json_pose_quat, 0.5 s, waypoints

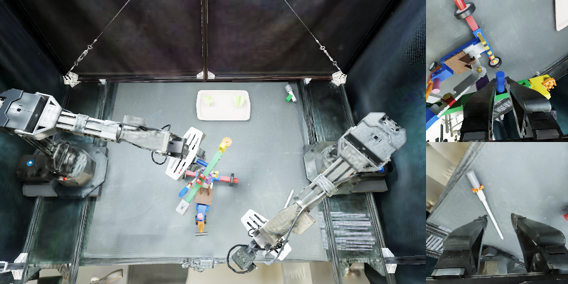R -231 -181 106, 11 -13 -99, 74 68 -1, 32. L -31 14 191, 14 -36 -92, 82 -48 31, 12. Camera -319 -5 974, 41 -2 -91, -2 -100 2
{"right": {"position": [-0.231, -0.181, 0.106], "rotation": [0.074, 0.400, 0.913, -0.037], "gripper": 0.032}, "left": {"position": [-0.031, 0.014, 0.191], "rotation": [0.196, 0.861, 0.469, -0.026], "gripper": 0.012}}

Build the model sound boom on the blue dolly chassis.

{"right": {"position": [-0.290, -0.191, 0.056], "rotation": [0.100, 0.264, 0.958, -0.046], "gripper": 0.031}, "left": {"gripper": 0.000}}
